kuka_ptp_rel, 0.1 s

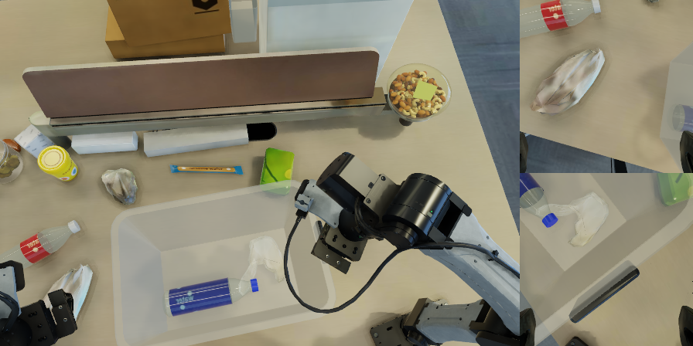R joints 33 86 106 -93 -4 -9, 230 -145 287, 21 22 -95, 68 -73 -2, 92. L joints 13 76 98 -85 5 12, 269 358 302, 46 1 -89, 1 -100 -1, 98. Camera 112 30 951, 37 -14 -92, -35 -94 0

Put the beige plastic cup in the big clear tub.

R: PTP_REL {A1 -3.02, A2 -1.85, A3 -2.38, A4 -0.02, A5 -0.22, A6 -1.04}
R: GRIP(93.6)
